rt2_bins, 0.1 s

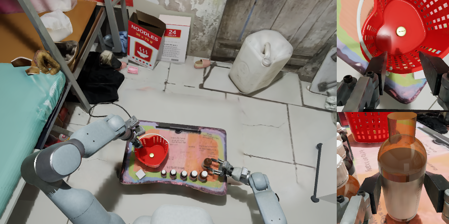R 416 -187 85, 36 87 -33, 93 -37 3, 48. L 452 205 216, 9 -28 -96, -77 -63 12, 39. Camera 57 42 1304, 49 2 -87, 8 -100 2

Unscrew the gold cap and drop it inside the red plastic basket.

0 116 115 129 129 129 129 174 128 128 128 128 128 128 155
